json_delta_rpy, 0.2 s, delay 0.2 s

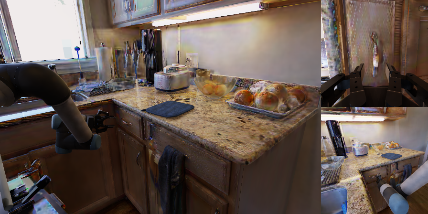R 673 405 -100, 93 -25 -26, -25 6 -97, 41. Camera 94 -483 316, 71 63 -31, 65 -76 -4

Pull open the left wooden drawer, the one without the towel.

{"arm": {"position": {"x": 17.4, "y": -6.2, "z": -5.5}, "rotation": {"roll": -0.5, "pitch": -1.2, "yaw": -0.3}}}
